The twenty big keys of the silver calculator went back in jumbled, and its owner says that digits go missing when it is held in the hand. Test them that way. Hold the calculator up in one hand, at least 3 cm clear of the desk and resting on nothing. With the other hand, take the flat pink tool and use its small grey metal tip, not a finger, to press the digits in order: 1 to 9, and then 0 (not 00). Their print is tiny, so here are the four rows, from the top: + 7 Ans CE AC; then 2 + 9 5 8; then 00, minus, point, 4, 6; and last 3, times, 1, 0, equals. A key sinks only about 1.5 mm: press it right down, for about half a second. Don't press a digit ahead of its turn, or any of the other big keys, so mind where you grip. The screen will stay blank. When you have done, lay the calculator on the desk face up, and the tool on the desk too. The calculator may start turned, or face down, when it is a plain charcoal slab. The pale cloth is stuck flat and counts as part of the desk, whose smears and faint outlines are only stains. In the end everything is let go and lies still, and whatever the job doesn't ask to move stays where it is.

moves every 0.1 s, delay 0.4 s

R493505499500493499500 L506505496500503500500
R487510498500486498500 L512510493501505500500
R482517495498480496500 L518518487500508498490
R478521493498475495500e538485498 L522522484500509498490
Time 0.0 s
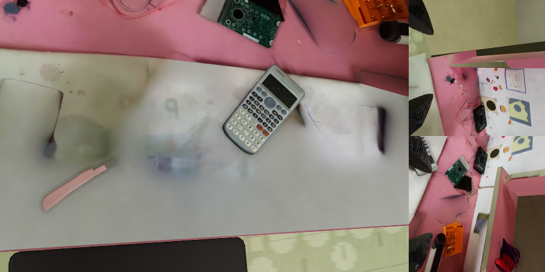C568 R627635316470558575593500537093e629626197 L460635304513557581599501483093e481626187

R475523493498472495500e542484504 L522525482500510499484e505483463
R476526492497471495500 L525526481501511498489e498479461
R473525493497470495500 L521527479500511499487
R473524494498470495500 L523527479499511499491
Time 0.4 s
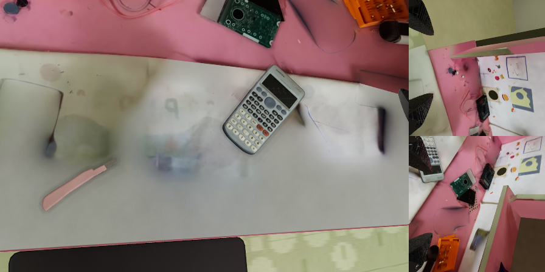C568 R619640315453560564579496562093e637623198 L467639301522555580596501472087e484624179

R473523494499470495500 L526526481500511499487
R473523494498470495500 L527526481500511498490e482478477
R473523494498470495500 L527526480500512498487e474476479
R473522495499470495500 L526528479500513500491
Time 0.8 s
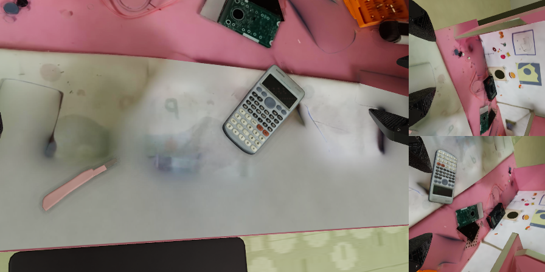C568 R608649312435566538545493589093e652617205 L477648294536553577590501457072e484617167

R473522495498470494500 L527527480500512499487
R473522496499471494500 L527526480500512498491e481488495
R473521497499470495500 L526525481500512498487e477489498
R473521496499470495500e482494556 L526526480500512499491
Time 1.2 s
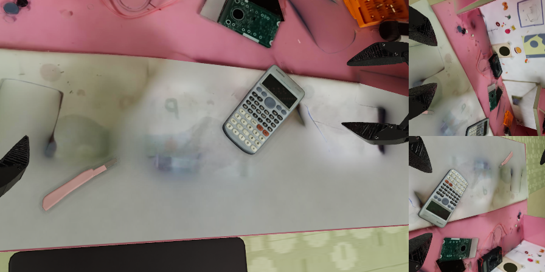C568 R597659309430571506502493600093e658614221 L488657288549550571582501442058e479610160

R474519498499473495500e481491553 L525523482500511499488
R478517497499475495500 L523522484500510499492
R482513498499481496500 L517516489501507499492
R486510500499486497500 L513512492500506499495e491500504
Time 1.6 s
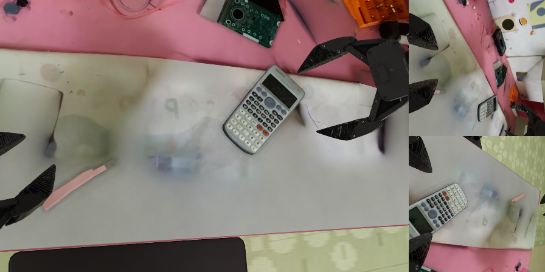C568 R586668307440576476459496591093e654613241 L498666280562548563571501430045e473607159

R494505501500493499500e495491517 L507506496500503500500e491499503
R497501501e503492509 L502501499
R503500501
hold
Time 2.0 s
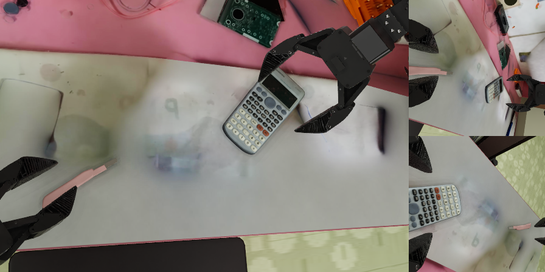C568 R579673305453579459434500575093e647611255 L505673275569547556563500422035e472607160

hold
hold
hold
R498504497 L502503500
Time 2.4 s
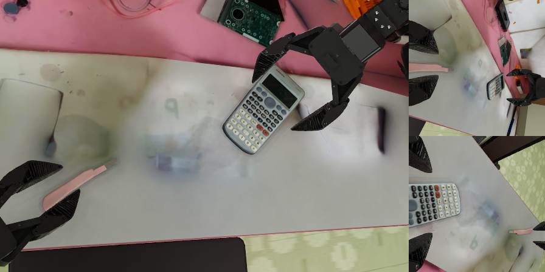C568 R579674306454579459433500574093e646610258 L506674275569547555562500422034e470607161

R496507494 L502506501
R494512490 L503510501
R493514489e506496500 L503511502
R493515489e507495501 L504513501
R498515491 L503513502
R497513494 L502512501
R498512495 L501511501
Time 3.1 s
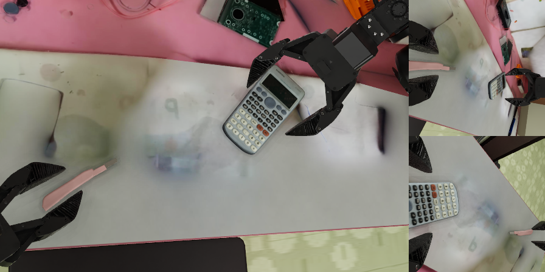C568 R576678303453578459434499575093e646610257 L507677275569547555562500422034e470608162

R498509497 L500509501
R498507497e502497503 L500506502
R499504499e503496503 L500503502
R502502500
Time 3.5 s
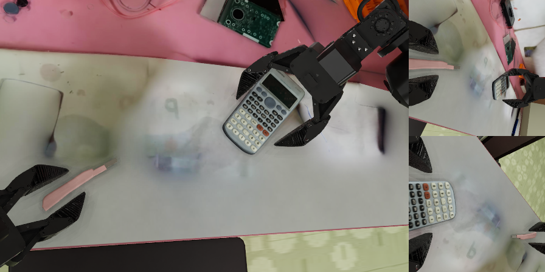C568 R575683301454579459433500575093e647609258 L508681275569547555562500422034e471610163

R502501501
hold
hold
hold
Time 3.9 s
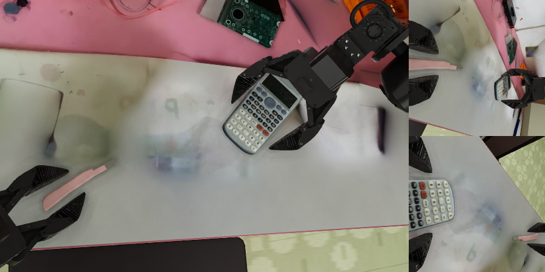C568 R574684300454579459433500574093e647609258 L508682275569547555562500422034e471611164

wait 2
R500500500500501500469 L500502499500500500472
R500500500500501500469 L500503499500500500472
R500500499500500500474 L499503499499500500479
R500500499500500500485 L498503499499500500491
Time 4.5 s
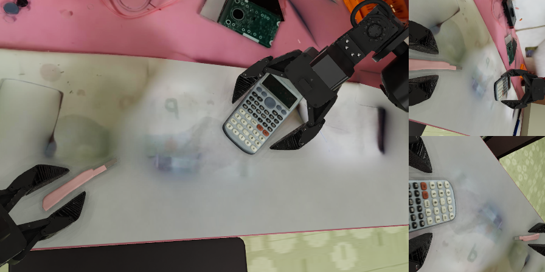C568 R574684300454579459433500574093e647609258 L508682275569546555562501422034e471611164

R500500500500500500485 L498503499499500500491
R500500500500500500485 L498503499499500500491
L498503498
L498503498
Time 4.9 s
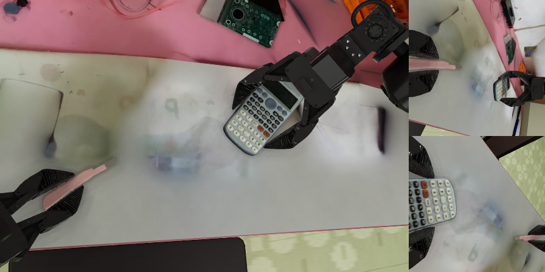C568 R574684300454579459434500575077e647609258 L509682276570546555562501421016e471611164

L498503498
L498503498
R500496500 L498493498
R500492500 L498484498
R499488500 L502471501496495497490
R499485500 L506463504493490494490
R499483500 L512462506489484489490
R498482500501500500490 L514467507486480486490
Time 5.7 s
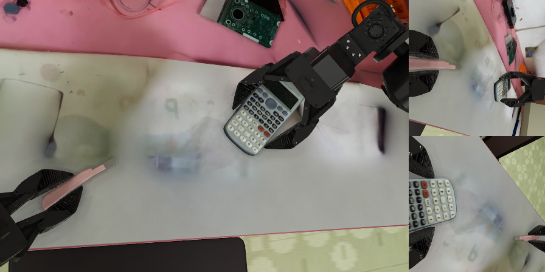C568 R574683300454579459434500575077e648609258 L508681275569547555562499422016e472610163

R494482502505502499490e514489499 L515470508485479486490e517496490
R491483502507504499490e517489497 L514471508486479486490e515500495
R489485502509504498490 L515473506486480486490
R487487502510504498490 L514474508485479486490
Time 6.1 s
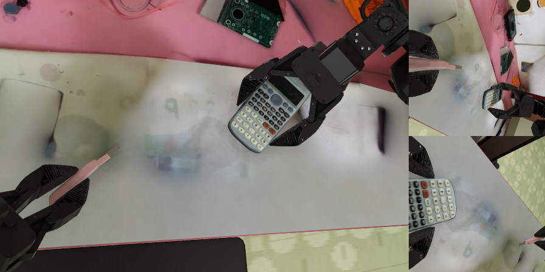C568 R574677300454579459434500575077e651607257 L511669277562549561577477440016e478607158

R485489501511504498490 L513473512486479486490e543520517
R486491502511505498490 L512471514487479486490e523518518
R485491501510505498490 L509476511485480487490
R486492501510505498490 L509478510482479486490
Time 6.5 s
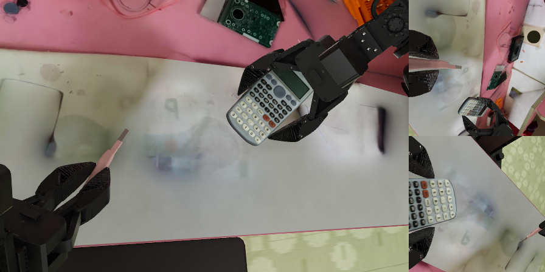C568 R571672302454584471439494579077e655604256 L516663278554554565583453470016e487609156

R485492501511504498490 L513480509478478483490e495513517
R485493500510504498490 L516479509476478480490e497513517
R485493499509504498490 L522481506473479478490e499515521
R486493499509504498490 L525483505472481477490
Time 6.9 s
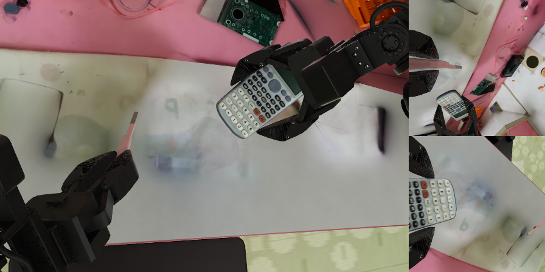C568 R565668304456589491446482582077e657605253 L521654282544559567576435508016e497615163

R488494499507503499490 L528485505473485477490
R490496498504501500490 L527484509479488479490e499516529
R495498499 L524486510481489481490e496514529
R497499499 L524487509480490481490
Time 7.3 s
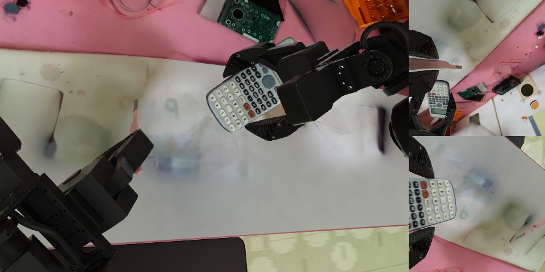C568 R561666306461592507451473583077e656606252 L526648285540571558550430550016e497620170

L527487510480490481490
L530487512480489481490e459511538
L529496506488495489490
L529502504496499496490
